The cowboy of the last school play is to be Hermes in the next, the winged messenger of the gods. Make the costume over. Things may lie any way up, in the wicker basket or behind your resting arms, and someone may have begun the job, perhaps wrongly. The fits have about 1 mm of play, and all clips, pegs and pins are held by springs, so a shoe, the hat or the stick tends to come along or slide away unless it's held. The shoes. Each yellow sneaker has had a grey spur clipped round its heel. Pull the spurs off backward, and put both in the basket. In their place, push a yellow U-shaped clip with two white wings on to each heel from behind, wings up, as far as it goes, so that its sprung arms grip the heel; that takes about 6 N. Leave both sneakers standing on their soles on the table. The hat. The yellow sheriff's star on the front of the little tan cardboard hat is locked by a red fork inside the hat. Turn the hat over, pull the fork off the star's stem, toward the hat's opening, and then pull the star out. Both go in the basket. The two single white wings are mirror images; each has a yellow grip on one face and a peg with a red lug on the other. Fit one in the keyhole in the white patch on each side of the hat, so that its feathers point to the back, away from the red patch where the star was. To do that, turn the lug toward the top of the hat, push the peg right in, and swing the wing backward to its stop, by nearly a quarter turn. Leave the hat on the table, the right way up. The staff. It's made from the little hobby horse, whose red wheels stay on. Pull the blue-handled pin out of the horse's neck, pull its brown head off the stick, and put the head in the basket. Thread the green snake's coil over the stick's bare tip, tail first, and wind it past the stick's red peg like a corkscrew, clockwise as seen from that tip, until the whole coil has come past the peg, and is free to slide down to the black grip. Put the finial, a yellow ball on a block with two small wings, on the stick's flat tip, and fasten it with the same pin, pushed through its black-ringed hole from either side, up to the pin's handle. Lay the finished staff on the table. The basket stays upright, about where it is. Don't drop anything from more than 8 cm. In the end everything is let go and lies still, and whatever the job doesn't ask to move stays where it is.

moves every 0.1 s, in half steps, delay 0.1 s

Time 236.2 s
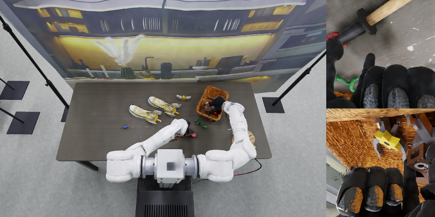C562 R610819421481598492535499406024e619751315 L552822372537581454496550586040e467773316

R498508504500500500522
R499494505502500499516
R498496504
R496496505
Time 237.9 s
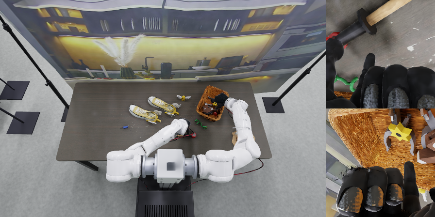C562 R612806422480598492533499406040e623746314 L552822372537581454496550586040e467773316

R499448494
R494450485501508506486
R489444474503516512486
R491434473504516511494e535466449
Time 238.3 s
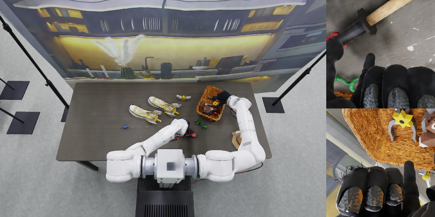C562 R611794420475597494527502404031e627743308 L552822372537581454496550586040e467773316

R487456461505522516500e535462438
R485476451504528519500
R481502439500528521500
R479510440502528522500
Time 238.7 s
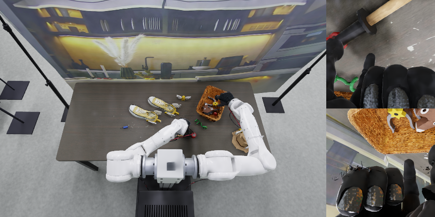C562 R609785413462592504508508401028e633736295 L552822372537581454496550586040e467773316

R480520442503530521500
R480526442503530521500
R477530441503530524500
R478530443504530526500
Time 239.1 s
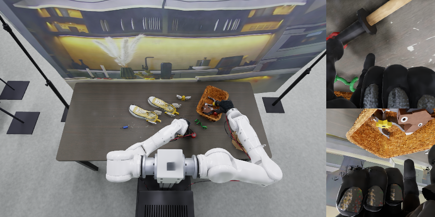C562 R605788402450585517484510402028e634735281 L552822372537581454496550586040e467773316

R478534446504530526500
R479538448504532526500
R479546448505530525500
R480552449504530523500
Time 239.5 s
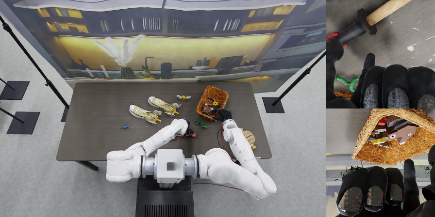C562 R602795392442574533460509409028e627743268 L552822372537581454496550586040e467773316

R486540464500520516500
R487546473500512512500
R491556477503514510500
R490570471501516513500
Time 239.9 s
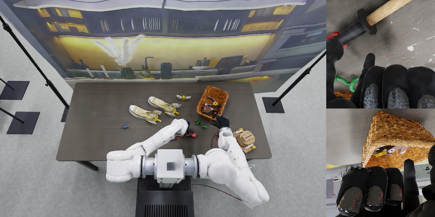C562 R599804386439567543447506415028e619749260 L552822372537581454496550586040e467773316

R492546482501512509500
R493538488499508505500
R495536491500506504500
R497538490500506504500
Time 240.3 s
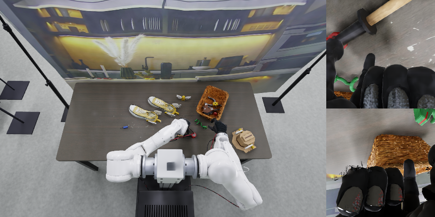C562 R598814382439563548440503420028e614754258 L552822372537581454496550586040e467773316

R496532493
R497524495502502503500
R497520495
R498518497499504503500
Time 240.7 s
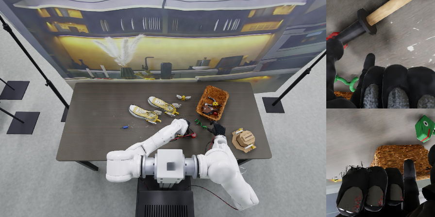C562 R598820381439562550438503421028e611757257 L552822372537581454496550586040e467773316

R498516497
R498514497
R498514497501502502500
R497510499
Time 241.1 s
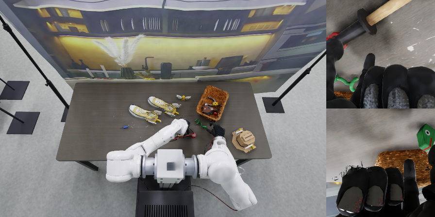C562 R597823380439561551437502423028e609758257 L552822372537581454496550586040e467773316

R497506499
hold
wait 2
R485512511 L508516490
R476520519 L513528483
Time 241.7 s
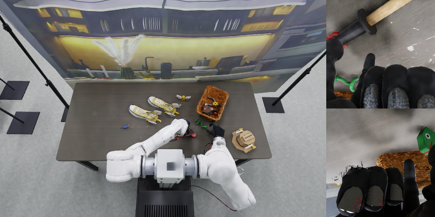C562 R597824380439561551436502423028e608759258 L552822372537581455496550586040e467773316

R480518517 L511528480
R485516514 L507524484
R487516513 L509520488
R487514513 L506520487
